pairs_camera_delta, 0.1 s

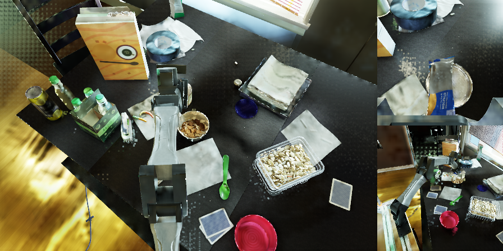R -50 -88 894, 6 -32 95, 100 5 -5, 45. Camera 805, -1 -49 -87

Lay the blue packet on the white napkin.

position x=-1 y=-19 z=-26 rotation rx=+3.0 ry=-0.3 rz=+0.1 grip=-5
